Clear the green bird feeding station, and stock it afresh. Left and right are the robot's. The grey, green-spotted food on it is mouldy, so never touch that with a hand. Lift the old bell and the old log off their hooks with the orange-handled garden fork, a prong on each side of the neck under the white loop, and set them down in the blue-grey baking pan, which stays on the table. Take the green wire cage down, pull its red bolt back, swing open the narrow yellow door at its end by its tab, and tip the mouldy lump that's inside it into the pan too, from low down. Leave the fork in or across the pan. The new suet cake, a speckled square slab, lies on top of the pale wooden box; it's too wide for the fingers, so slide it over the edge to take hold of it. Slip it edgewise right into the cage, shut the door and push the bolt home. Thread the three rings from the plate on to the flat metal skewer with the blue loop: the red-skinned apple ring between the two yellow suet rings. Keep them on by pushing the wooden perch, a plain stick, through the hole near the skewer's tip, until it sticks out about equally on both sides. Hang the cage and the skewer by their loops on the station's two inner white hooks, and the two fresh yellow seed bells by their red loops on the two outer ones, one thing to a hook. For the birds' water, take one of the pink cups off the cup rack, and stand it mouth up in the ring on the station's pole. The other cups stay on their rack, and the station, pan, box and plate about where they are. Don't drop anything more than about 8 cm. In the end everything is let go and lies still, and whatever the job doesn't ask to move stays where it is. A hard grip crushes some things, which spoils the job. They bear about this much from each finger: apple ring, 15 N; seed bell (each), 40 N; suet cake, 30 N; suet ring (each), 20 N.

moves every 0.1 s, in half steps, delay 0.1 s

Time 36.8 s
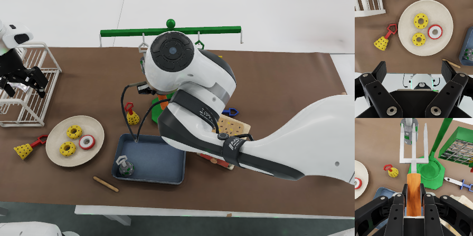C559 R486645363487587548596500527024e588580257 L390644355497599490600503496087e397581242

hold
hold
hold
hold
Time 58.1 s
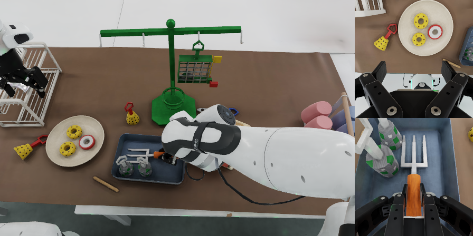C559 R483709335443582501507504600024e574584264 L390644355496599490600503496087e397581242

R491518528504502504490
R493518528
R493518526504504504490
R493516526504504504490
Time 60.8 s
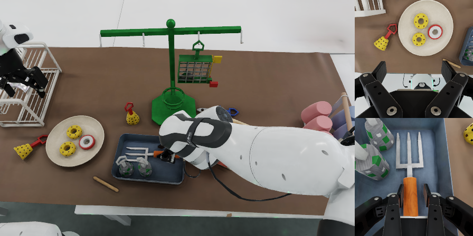C559 R482713339442581504509501600038e569587265 L389644355496599490600503496087e397581242

R506502496
R504502496
R504502498
hold
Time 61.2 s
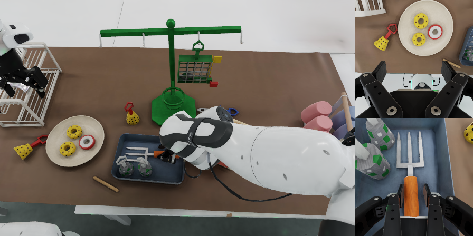C559 R482713339442581504509502600038e570587265 L389644355496599490600503496087e397581242

hold
hold
hold
R504492500 L502488508502498506460
R510486500 L503474518503496512460
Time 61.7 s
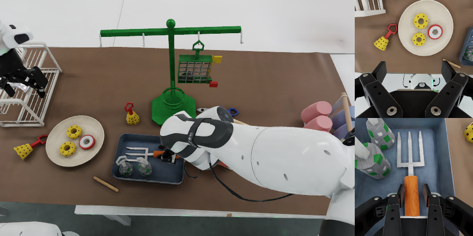C559 R482713338442581504509502600038e570586265 L389644355496599490600503496087e397581242

R516462499 L508446538507490524460
R524438497 L515418559512486534472
R524404497 L526396579518484539487
R524376495 L536388592520482543500
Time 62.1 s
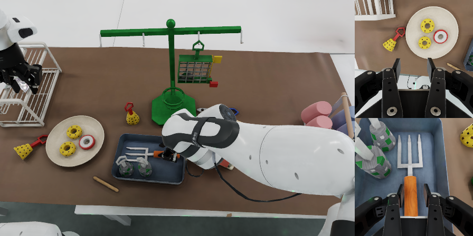C559 R484708339442581505508500600038e575585264 L390637358485599495599515499044e398581243

R532360491496506500494 L549390604524482541500
R543356486496512500494 L557396614526484539500
R569364481494520500494 L571408617531488533500
R591376476496526500500 L583416618535490530500
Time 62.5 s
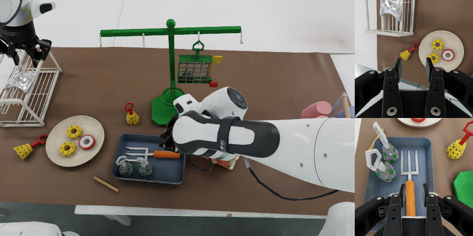C559 R487687340442581506510500599032e592580261 L396620370462592508592537510042e401580248

R595398472496528500500 L585434604533492523500
R591416470496526498500 L584450592533496515500
R585430472496526498500 L582464582531498511500
R563456477496520496500 L561476565522500505500
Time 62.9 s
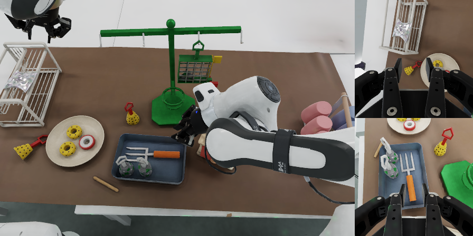C559 R499670338442580513522500598032e612579252 L408610382449583523586547519042e404580256

R561460481496520494500 L565484559522500503500
R563458483494520494500 L571488559524502503500
R569450483494522494500 L583488562526504503500
R559460485494520494500 L572494553520502501500
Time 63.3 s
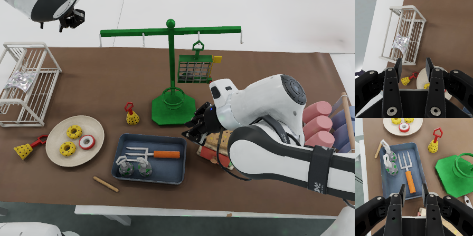C559 R507661336443580519530500595032e622581242 L416606388446577534584548524042e405580258

R563456483494520494500 L578500551522504499500
R567454483496522494500 L582504552524504497500
R573448483496524494500 L593506554526506497500
R561460487496522494500 L576510543520504497500
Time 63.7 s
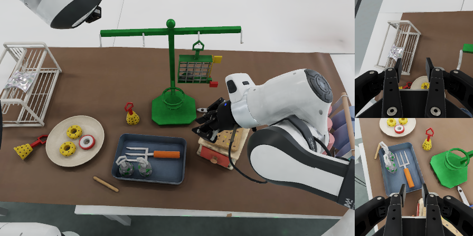C559 R514652334444580523538500593032e628584233 L426604392446571544584547528042e406580259

R565456485496522494500 L580516538520506497500
R567454487496524494500 L582520536522506497500
R575446487494526494500 L590524536524508495500
R564458489496522494500 L573524529518506495500
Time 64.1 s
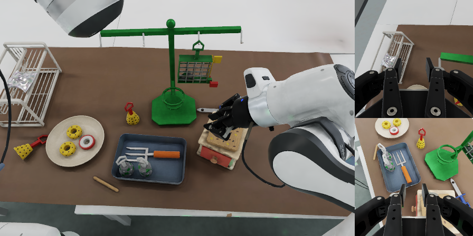C559 R523644332447580527545500589032e632588223 L437604396447566554585544529042e407580261

R566452491496524494500 L573528525518508495500
R566446491496526494500 L575530525518508493500
R572440493494528494500 L585534524522508493500
R560448495496524494500 L571532519516506493500
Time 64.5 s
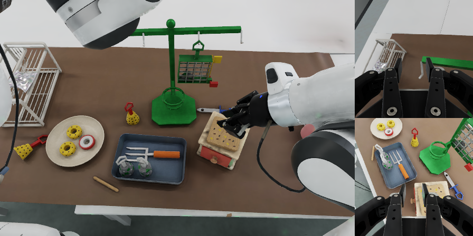C559 R531637330449580532553500585032e635593214 L447606398450560562586541530042e408580262

R562446497496524496500 L579536516516508491500
R564446497496524496500 L585538516518510491500
R570442497494526494500 L595542516522512489500
R556456499494522494500 L575538513516508491500
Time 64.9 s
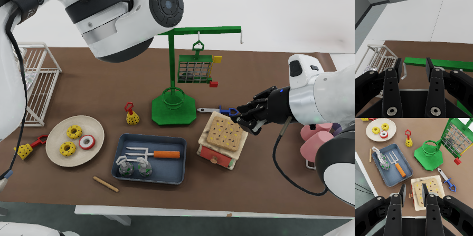C559 R538628329452580536559500581032e635597207 L458609399455555570589536529042e409580262

R546464502496520494500 L576540509514508489500
R540472504496518494500 L580540508514510489500
R538474504494518494500 L592546508517512487500
R534480504494516494500 L574540507514510489500
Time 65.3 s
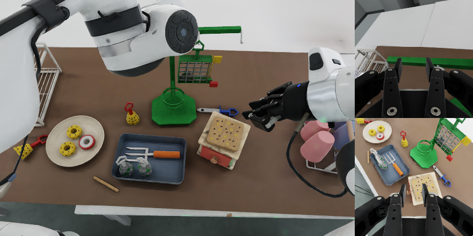C559 R543623328454580538563500577032e635600204 L468613399460550577591532527042e410581263

R528486505494514496500 L576546503511510487500
R522492507496512496500 L580546500511512487500
R518498507494512496500 L590548498513512485500
R518498507494512494500 L596554494513514485500
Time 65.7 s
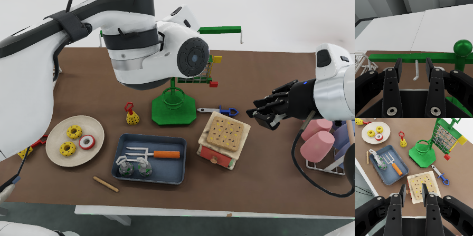C559 R545621328454580539565500576032e635600203 L479618398466546582593527523042e411581265

R518498507494512494500 L600558490513514483500
R514498507496510496500 L598560490513514483500
R508496508496506498500 L597560486511516481500
R502500506 L595560484511516481500
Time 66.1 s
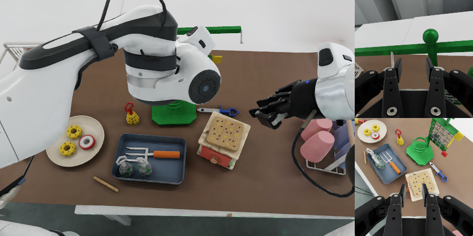C559 R547621328458581540568500573032e635600203 L492624395475540588596521518042e412581267

R500502506 L595560482509516482500
R498502506 L572546489507510486500
R498502506 L574550489505510486500
R498502506 L572548491505512486500
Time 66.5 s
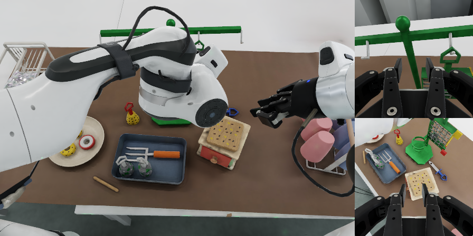C559 R548620328458582539569500573032e634600203 L503631391484536592598516511042e414582270

R498500504 L574550489505512484500
L566548491503510486500
L556546501503508486500
L546540510501506488500
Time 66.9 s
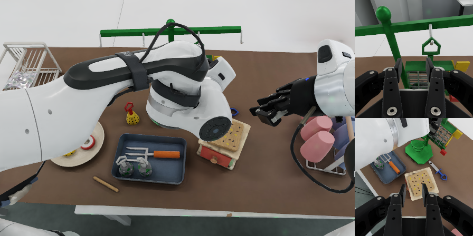C559 R547621329459582539569501572032e634599204 L511635388491533594599512506042e415583273

L539538516501504488500
L535534516500504490500
L533530517500504490500
L529524519498502490500
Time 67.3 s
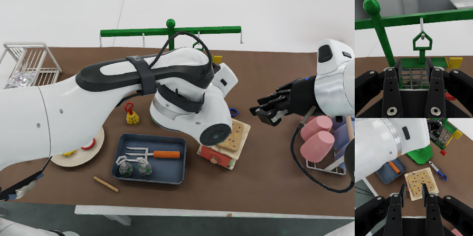C559 R547621329459582539569501572032e634599204 L515639389494531595599510503042e416584276

L525520523498502490500
L523518527498500492500
L523516531498500492500
L521514529498500490500
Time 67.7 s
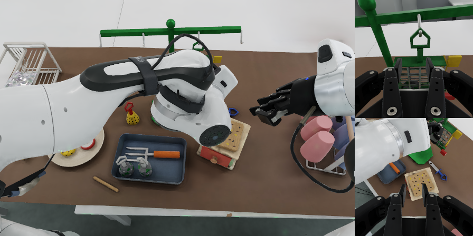C559 R547621329459582539569501572032e634599204 L515641390495531595599510502042e417585278

L521514525498500490500
L519512521498500490500
L521510517498500492500
L519508517498500492500
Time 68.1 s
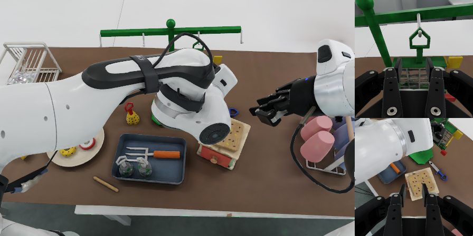C559 R547621329458582539569501573032e634599204 L515642391495531595600510503042e417585279

L519508517498500492500
L519510515498500492500
L515510511
L510508506
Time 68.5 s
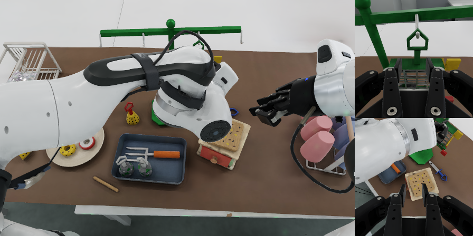C559 R547621329458582539568500573032e634599204 L517642393495532595600507503042e418586281

L506502500
L500496498
L498492496
L494494496
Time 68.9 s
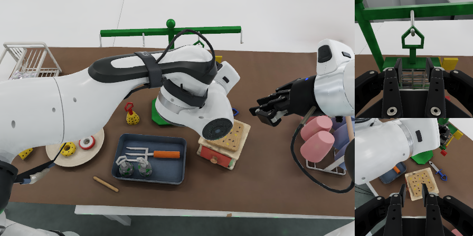C559 R547621329458582539568500573032e634599204 L519643394496533594600505502042e418587283

L494494496
L492496496
L492496496
L492496496
L492496496
L494496496
L494498496
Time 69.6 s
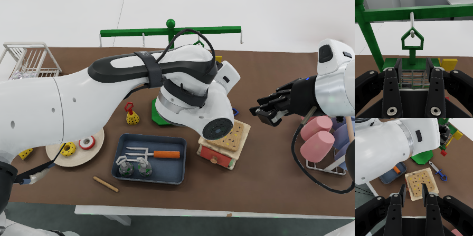C559 R547620329458582539568500573032e634599204 L519643394496533594600505502042e418587283

L494502496
L494504496
L494504498
L496502498
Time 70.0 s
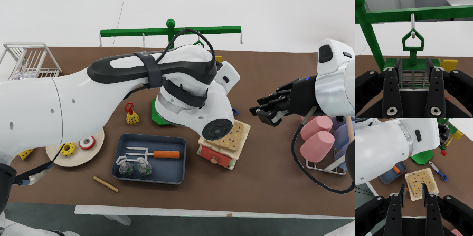C559 R547620329458582539568500573032e634599204 L518643394496532595600505502042e418586282

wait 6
L500504506
L501504512
L501508522
L504512534
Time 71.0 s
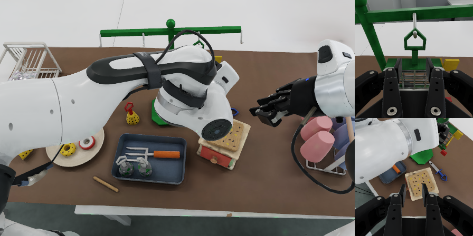C559 R547621328458582539568500573032e634599204 L518643394495532595600506503042e418586282

L506514542
L512518544
L518518543
L524518541
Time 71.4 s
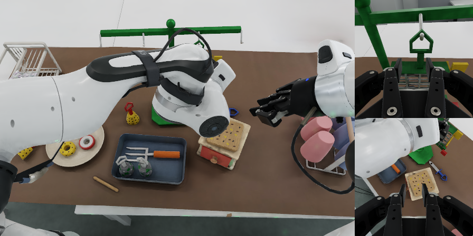C559 R547621328458582539568500573032e634599204 L515643397494531595600507504042e418587283

L526516541
L526514539
L526514537
L526512535496504498500
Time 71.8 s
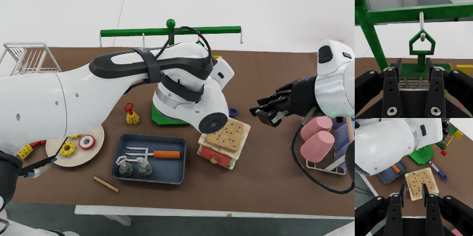C559 R547621328458582539568500573032e634599204 L515645400493531595600507504042e418588285

L526512535496504498500
L525512531498504498500
L525510527
L525510523498506498500
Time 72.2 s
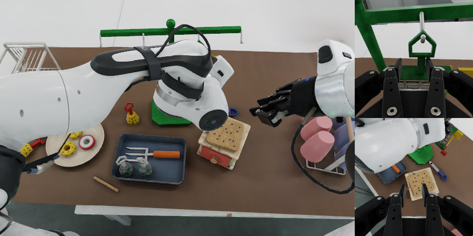C559 R547621328458582539568500573032e634599204 L515645402493531595600507505042e419588287

L523508521496504498500
L523508519496504498500
L521508519
L517508513
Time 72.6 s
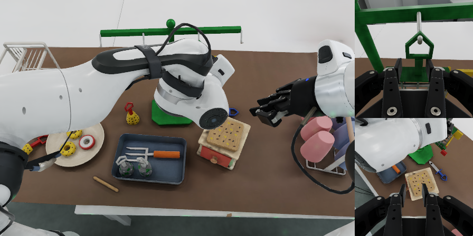C559 R547621328458582539568500573032e634599204 L516645403494532595600506504042e419589288

L510506508
L506502502
L502496496
L500494494
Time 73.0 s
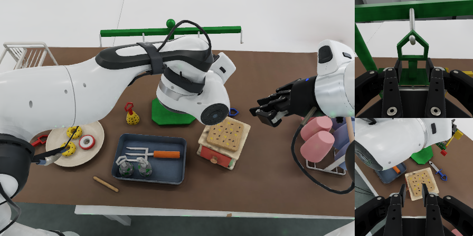C559 R547621328458582539568500573032e634599204 L518647405495533594600506503042e420591291

L498494492
L496496494
L494496496
L492496496
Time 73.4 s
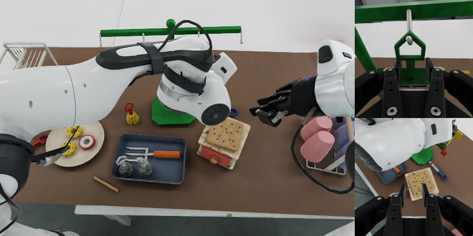C559 R547621328458582539568500573032e634599204 L519647405496533594600506502042e420591291

L492496496
L492496496
L492498496
L492498496
L492500496
L492502496
L494504496
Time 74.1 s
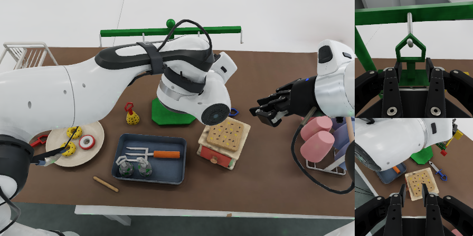C559 R547621328458582539568500573032e634599204 L519646405496533594600506502042e420590291

L496504496
L496502498500500500460
L498502498500500500460
L498500500500500498460
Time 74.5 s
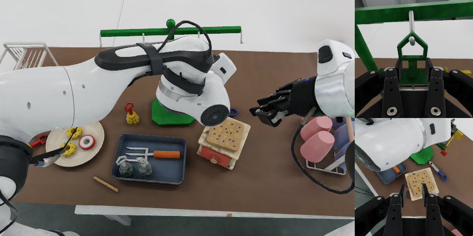C559 R547621328458582539568500573032e634599204 L518646404495533594600507502032e420590290

L500500500500500498476
L502500500500500498486
L502500500500500498486
L502500500500500498486
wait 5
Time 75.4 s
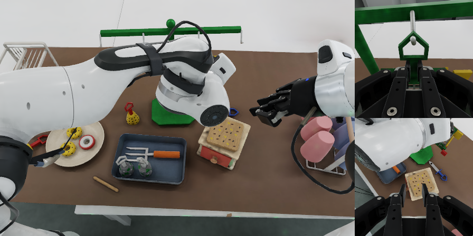C559 R547621328458582539568500573032e634599204 L518646404495533594600507503013e420590290

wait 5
L500496500
L500492500
L500482500
L500474500
L500470502
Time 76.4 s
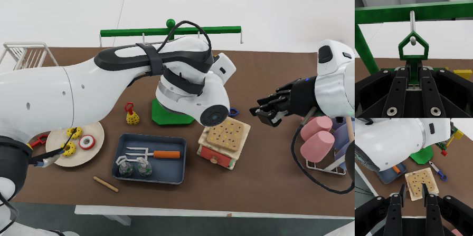C559 R547621328458582539568500573032e634599204 L518646404496533594600506502013e420590290

L500470502
L500478502
L500486504
L500492504
